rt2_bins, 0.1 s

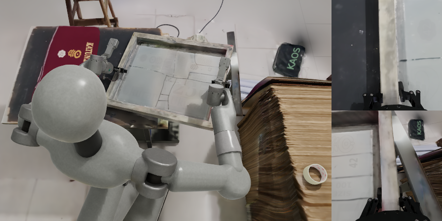R 577 -331 125, 72 -6 -69, 6 -99 15, 28. L 503 209 39, 50 -9 -86, 7 -99 14, 28. Camera -110 -293 1227, 37 14 -92, 36 -93 0

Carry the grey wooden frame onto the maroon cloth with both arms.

0 128 129 128 128 128 128 255 128 128 128 128 128 128 255
